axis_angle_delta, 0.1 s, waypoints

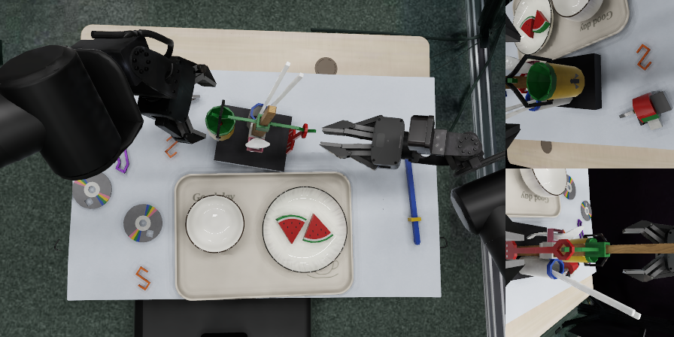R 393 -177 174, 13 90 -42, 99 -15 -1, 19. L 430 44 223, -8 -48 -87, 98 -18 1, 78. Camera 298 16 867, 6 -8 -100, 1 -100 8

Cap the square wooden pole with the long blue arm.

right position: -0.2 -1.4 0.6; rotation: -0.86 0.00 0.51 0.4; gripper: 2.1
left position: 0.0 -0.1 0.1; rotation: -0.95 0.30 0.12 0.3; gripper: 7.9
